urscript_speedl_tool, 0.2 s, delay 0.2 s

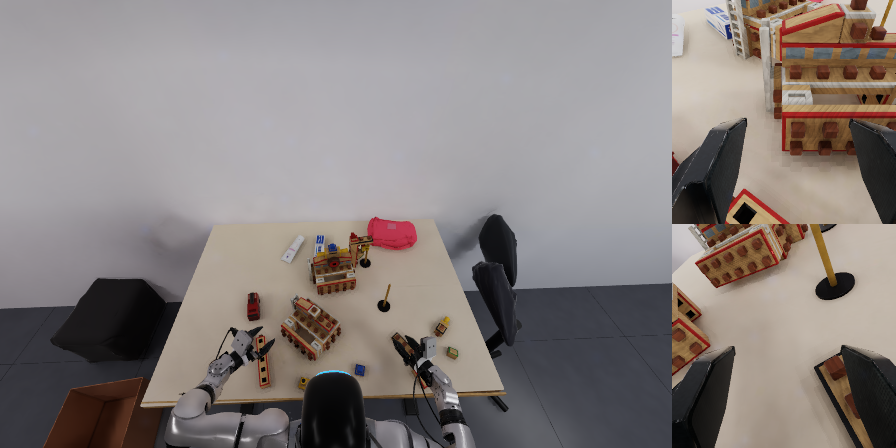R 231 925 346, -49 22 84, 81 46 36, 59. L -223 873 341, 61 26 75, 77 0 -63, 58. Camera 1004, 0 72 70, 100 -1 0

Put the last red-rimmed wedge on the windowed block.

speedl(in_tool([-0.009, 0.020, -0.077, -0.04, 0.04, -0.20]), a=5) # right
rq_move(73) # right
speedl(in_tool([0.000, 0.000, 0.000, 0.00, 0.00, 0.00]), a=5) # left
rq_move(71) # left
